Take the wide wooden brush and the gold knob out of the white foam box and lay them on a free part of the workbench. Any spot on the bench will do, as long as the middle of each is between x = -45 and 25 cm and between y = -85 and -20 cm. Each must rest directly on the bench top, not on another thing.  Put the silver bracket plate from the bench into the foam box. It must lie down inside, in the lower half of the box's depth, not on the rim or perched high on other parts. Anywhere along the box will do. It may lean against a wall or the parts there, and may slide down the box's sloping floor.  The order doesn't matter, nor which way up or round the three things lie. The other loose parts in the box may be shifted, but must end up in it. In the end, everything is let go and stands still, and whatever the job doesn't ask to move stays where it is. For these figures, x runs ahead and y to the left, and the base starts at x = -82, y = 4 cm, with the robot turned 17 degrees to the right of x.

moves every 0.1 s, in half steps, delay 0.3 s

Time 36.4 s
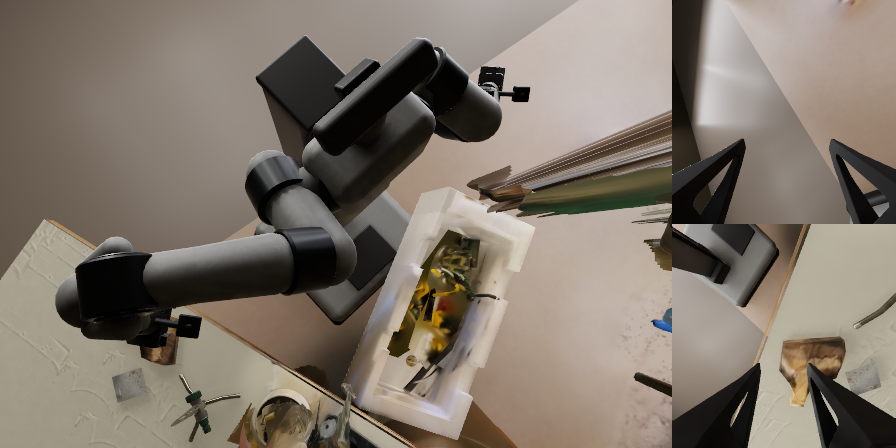C579 R418762246511599498487500401051e442636257 L621836418540577549500554416089e543746362

R641520485501494501500
R639522478
R639524472
R642522463
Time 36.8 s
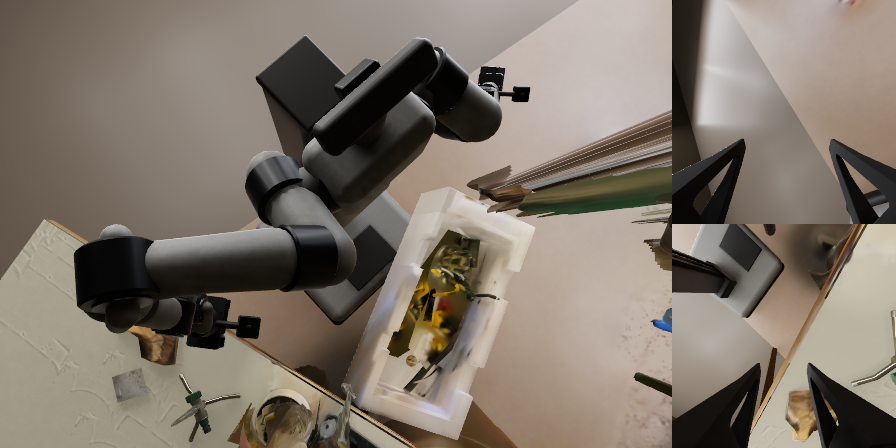C579 R444766245508600501490501401051e443633259 L621836418540577549500554416089e543746362

R643522462
R645524463501498493500
R643524465503498494500
R645524463
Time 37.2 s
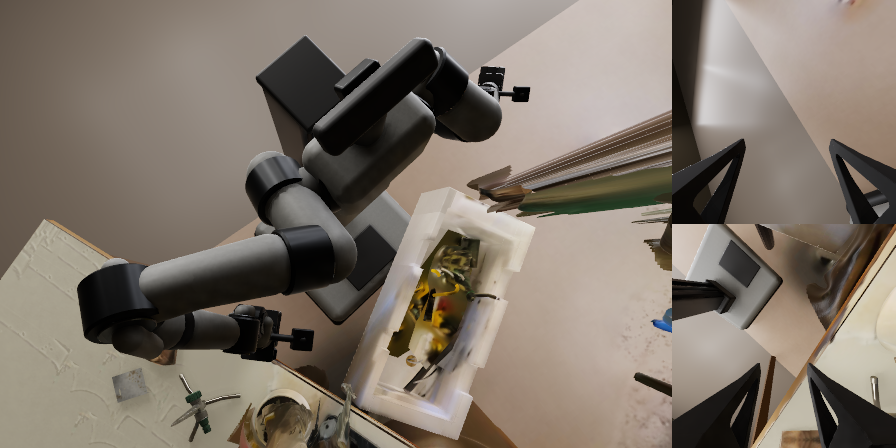C579 R470771238507600501490501401051e441642251 L621836418540577549500554416089e543746362

R642524461
R643522465
R643522465
R642528466e584596458
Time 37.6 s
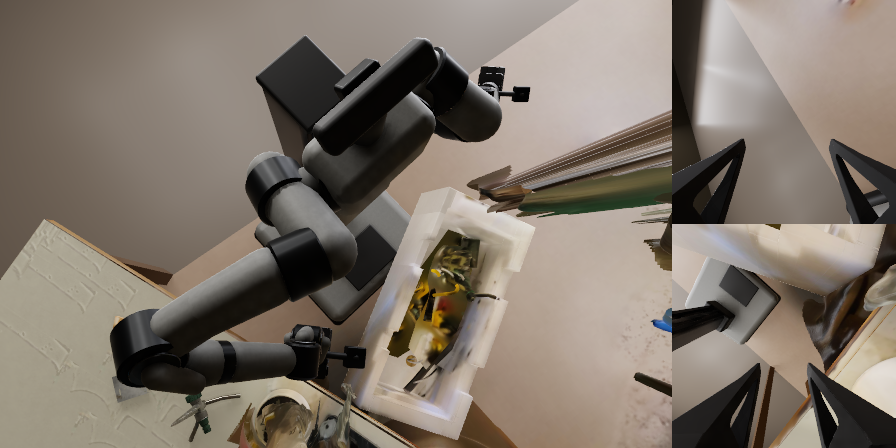C579 R497776230508600502490502401051e444661237 L621836418540577549500554416089e543746362

R642534469e594592468
R635550476497512492500
R631566484495526487500
R608594505500532489500
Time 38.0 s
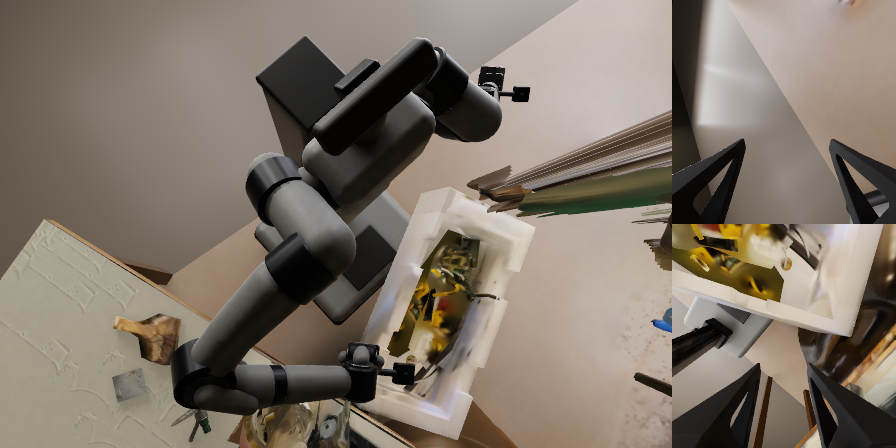C579 R522783221508600502490502401051e457683228 L621836418540577549500554416089e543746362

R597610520503534489500
R581608519500542492500
R567598517496548493500e554702670 L503492497
R535608533500554497500e560666672 L507492498
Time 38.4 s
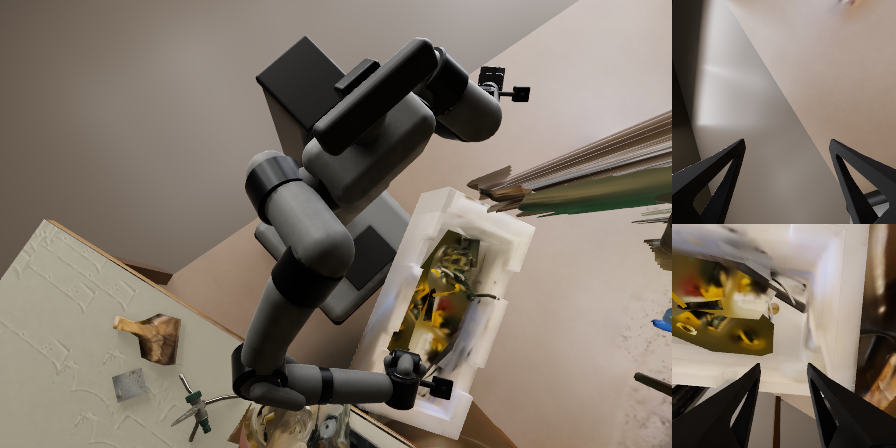C579 R545798215514599495472499404051e474705230 L621836418541577549499554416089e544746362

R506626566511550503500e572602642
R509592555510524501500 L497504500
R522550512501506496500
R524512487497498494500
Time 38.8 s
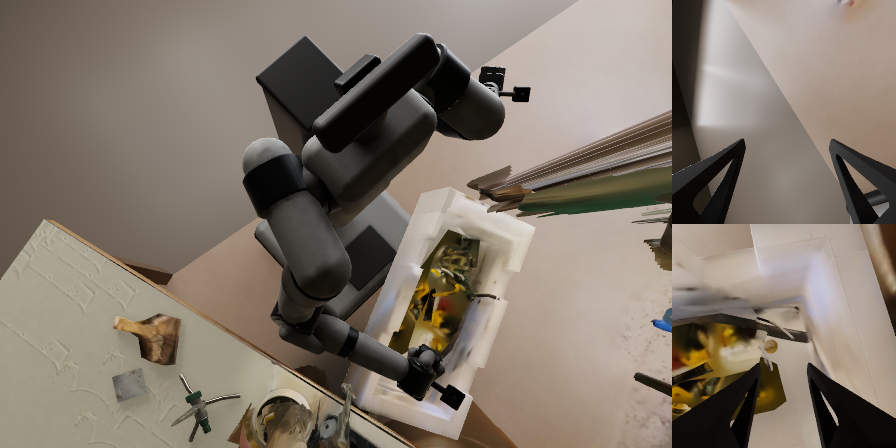C579 R555817214514598485442496419051e485733251 L621836418541577549499554416089e545744361

R515496490e511500505
R516492498e506502511
R517492500
R509498505
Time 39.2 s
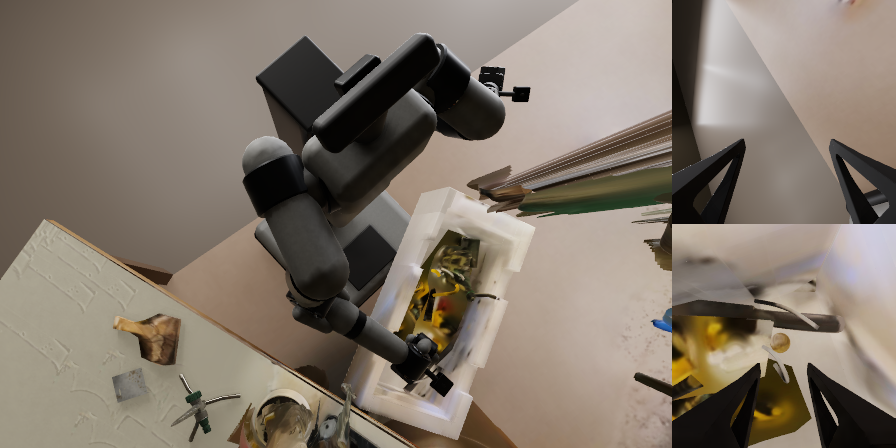C579 R554829218511598486437497423051e492738259 L621836418540577549500554416089e546744361

R507496504
R506496503
R503498503
R503498503
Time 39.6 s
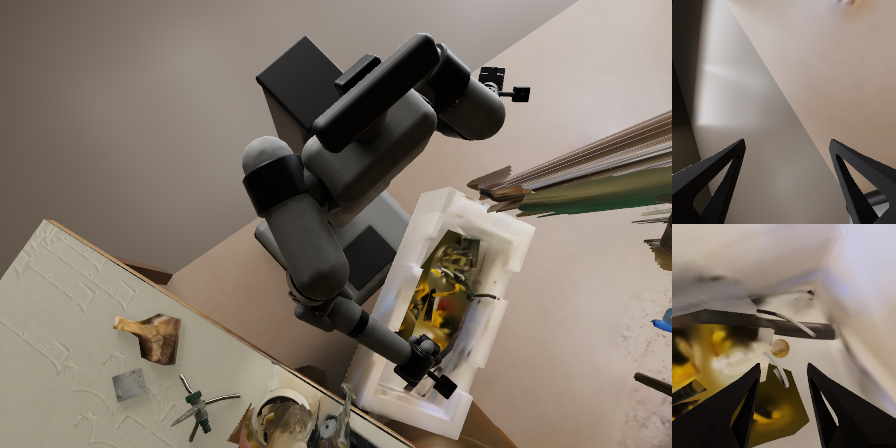C579 R556827217513598485437497423051e492738260 L621836418540577549500554416089e546744361

hold
hold
hold
hold
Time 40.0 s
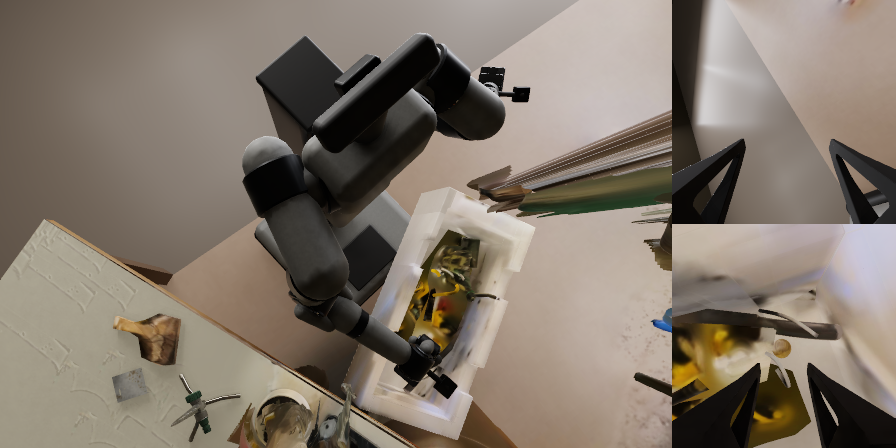C579 R556827217513598486437497423051e493738260 L621836418540577549500554416089e546744361

R501516501
R504534504
R502538504
R504530498e526500513
R510520487e529500513
R508522494
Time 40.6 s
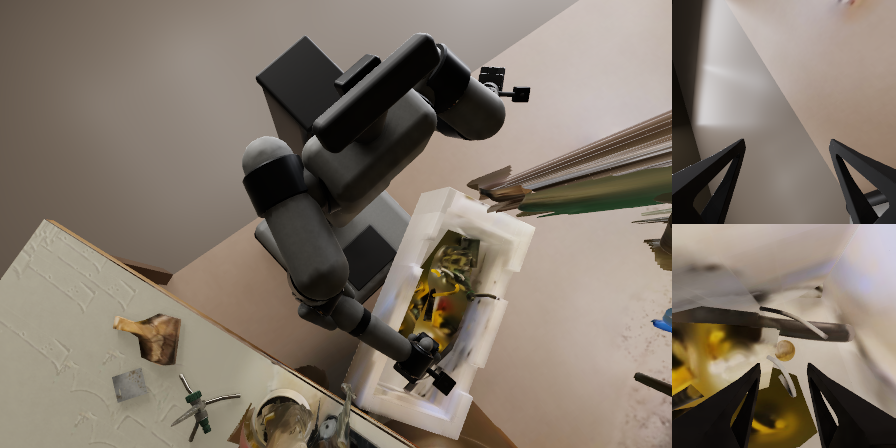C579 R556833219513598487437498422051e495738260 L621836418540577549500554416089e546744361

R503528503
R498526493
R500522486
R511516483
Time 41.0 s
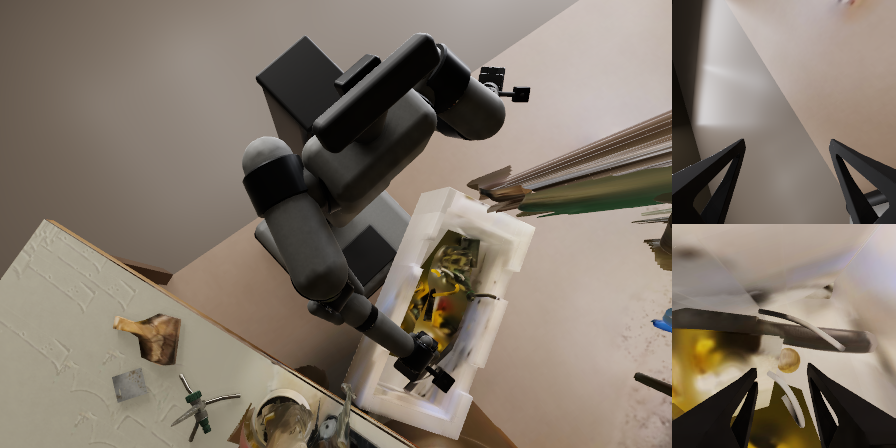C579 R557839219513598487438498422051e500737262 L621836418540577549500554416089e546744361

R510506487
R500500500500500500500
R500500500500500500500
R503494497
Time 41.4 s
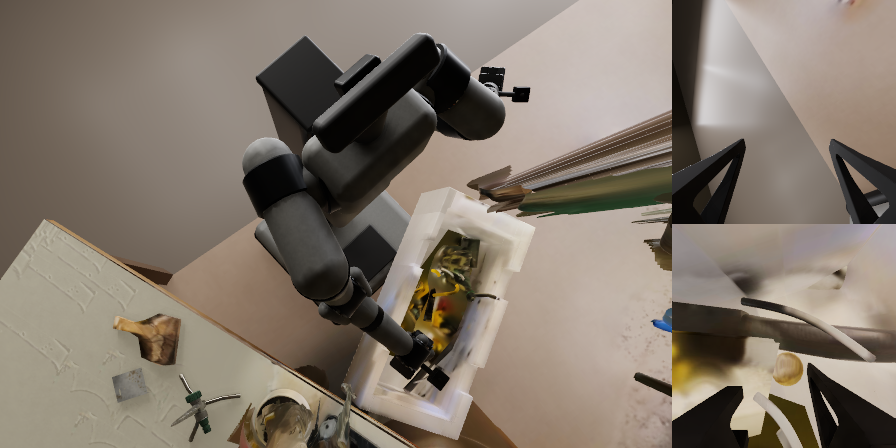C579 R557844219513598487438498422051e506735260 L621836418540577549500554416089e546744361

R505490494
R497496497
R496498496
R494498497
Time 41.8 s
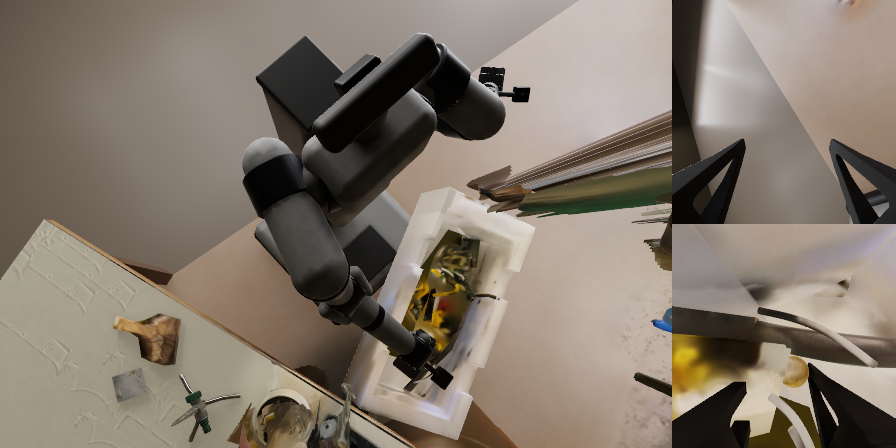C579 R558844219514598486439498421051e506735260 L621836418540577549500554416089e546744361

R496498496
R494500497
hold
R500498497
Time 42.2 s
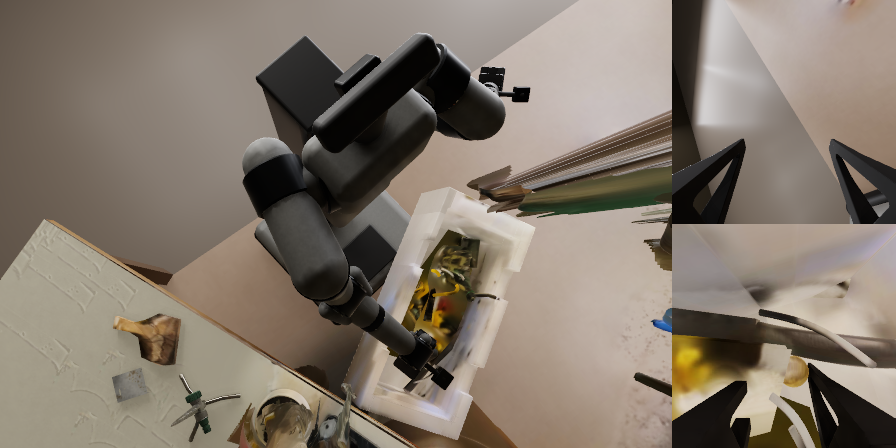C579 R558843219514598487439498421051e505735260 L621836418540577549500554416089e546744361

R497498494500500500491
R494498492500500500491
R493498487500500500485
R494498486500500500491
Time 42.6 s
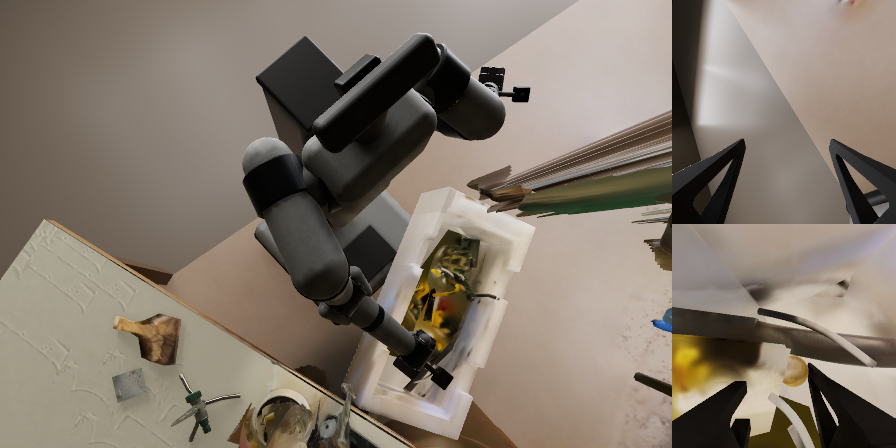C579 R557843219514598487439498421050e505735260 L621836418540577549500554416089e546744361

R497496489500500500462
R501494490499500499467
R504496493499500499470
R503496497499500499470
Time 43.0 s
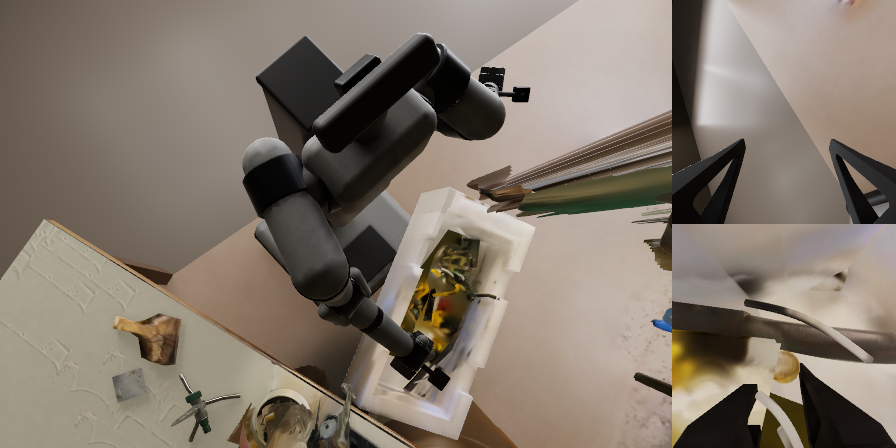C579 R555844219513598488438498421032e505735259 L621836418540577549500554416089e546744361

R505494494499500499470
R504496496
hold
R501496496
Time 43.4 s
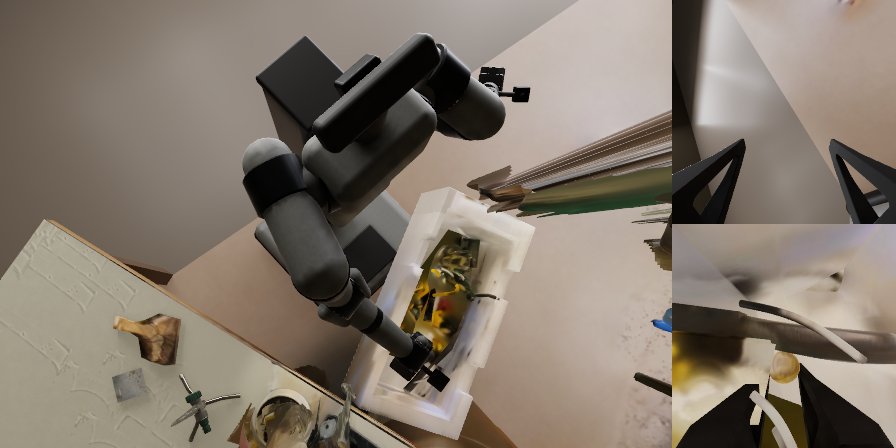C579 R555844218513598487438498421031e505735259 L621836418540577549500554416089e546744361

R504496496
hold
R504496496
R503496500
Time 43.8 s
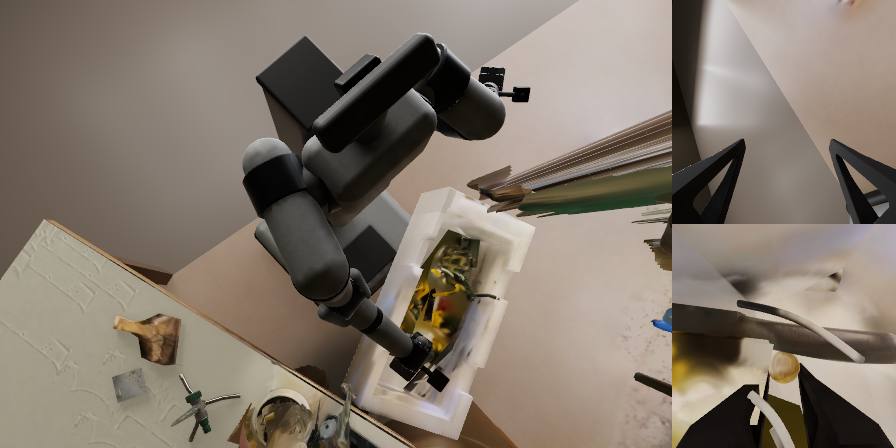C579 R555844218513598487438497421031e505735259 L621836418540577549500554416089e546744361

hold
R499500504
R497500503
hold
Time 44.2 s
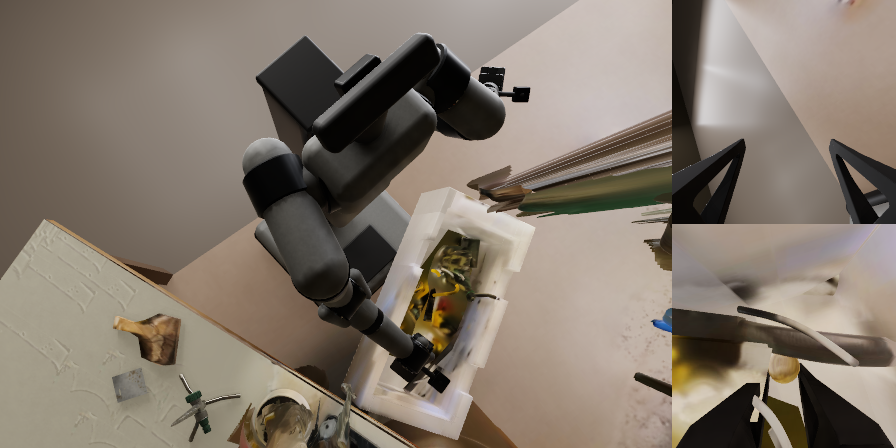C579 R555844217513598487438497421031e505735259 L621836418540577549500554416089e546744361

R499484504
R499470507
R496462504
R485468508
R485464510502496504490
R492454512504490504490e469512518
R493452507504488504490e475508515
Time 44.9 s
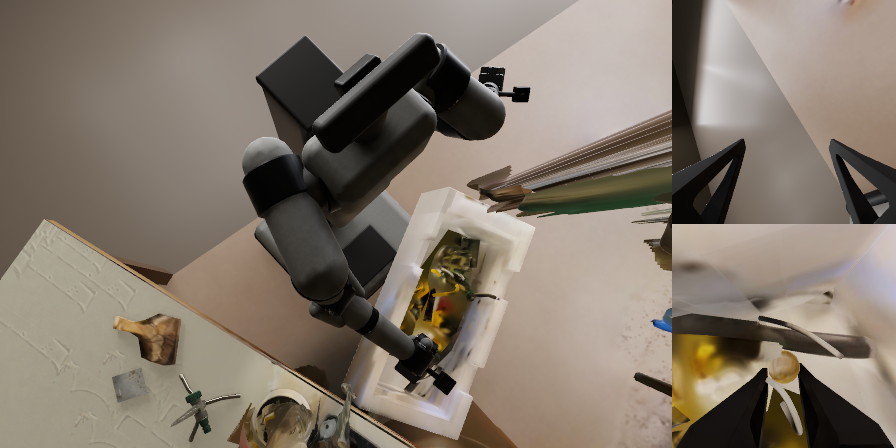C579 R558837218515598487438499421031e500737261 L621836418540577549500554416089e546744361

R495458509506488503490
R493478507503494503490
R493494504
R496498504
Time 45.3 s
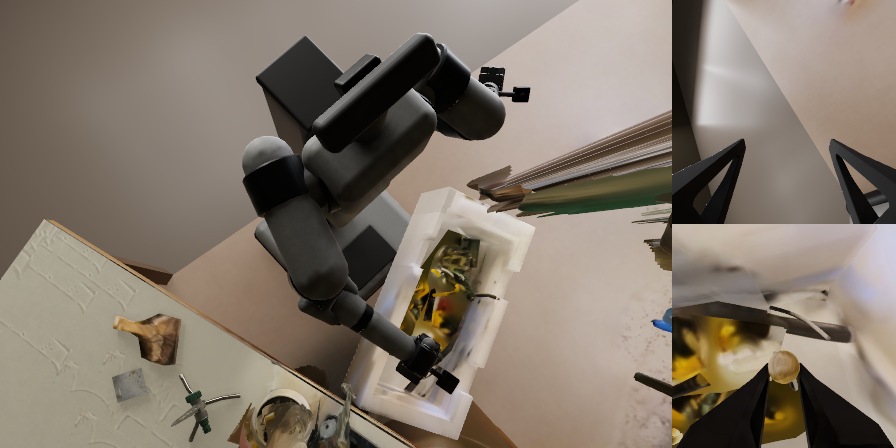C579 R557828219514599490444500417031e494739263 L621836418540577549500554416089e546744361

R497498503
hold
hold
hold
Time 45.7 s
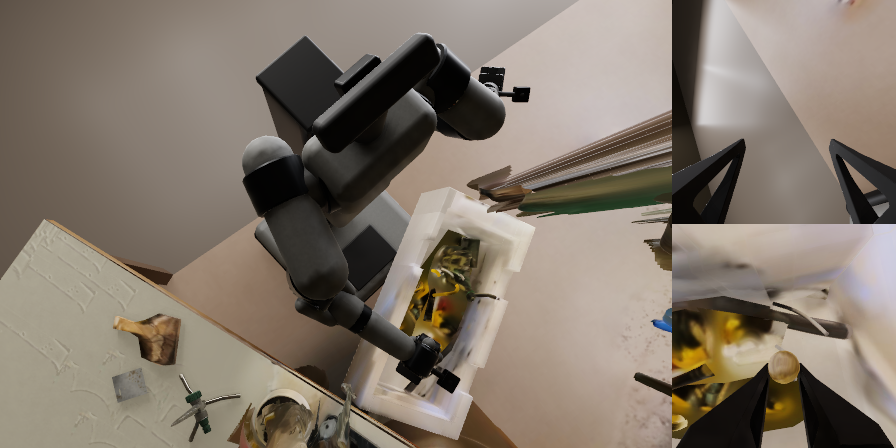C579 R557826220513599491445500416031e493739263 L621836418540577549500554416089e546744361

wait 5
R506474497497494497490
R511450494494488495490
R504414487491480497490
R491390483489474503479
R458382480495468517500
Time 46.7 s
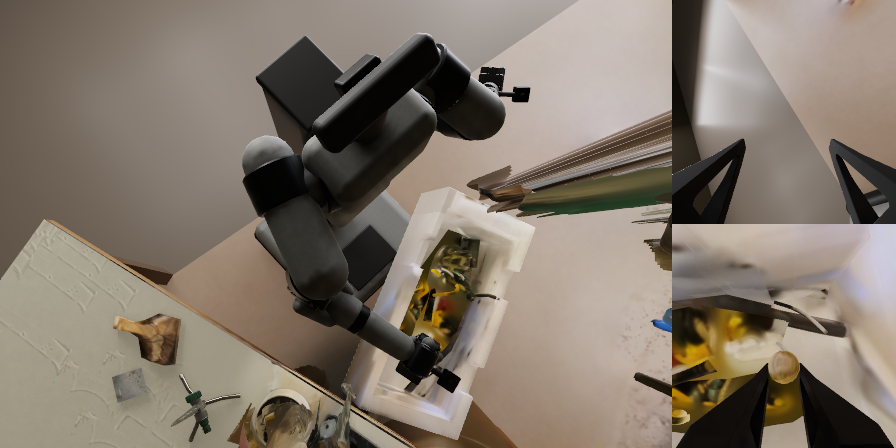C579 R557823220514599491447500415026e490739262 L621836418540577549500554416089e546744361

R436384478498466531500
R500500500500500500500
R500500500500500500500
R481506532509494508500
